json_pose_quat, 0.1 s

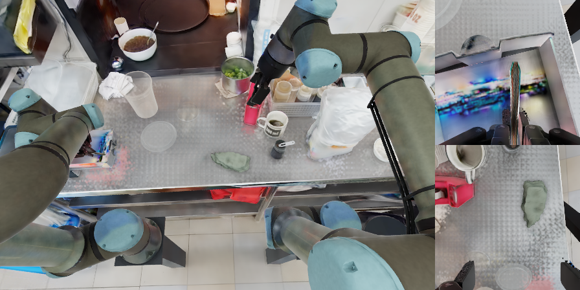R 364 -85 340, 8 33 -94, -98 22 0, 88. L 318 522 85, -4 -15 -99, -97 23 0, 12. Camera -140 19 920, 49 1 -87, -3 -100 -2
{"right": {"position": [0.364, -0.085, 0.340], "rotation": [0.135, -0.616, 0.768, 0.108], "gripper": 0.088}, "left": {"position": [0.318, 0.522, 0.085], "rotation": [0.063, 0.621, -0.780, 0.048], "gripper": 0.012}}

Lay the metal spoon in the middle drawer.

{"right": {"position": [0.364, -0.086, 0.340], "rotation": [0.135, -0.616, 0.769, 0.108]}, "left": {"position": [0.317, 0.522, 0.079], "rotation": [0.044, 0.622, -0.781, 0.034], "gripper": 0.000}}
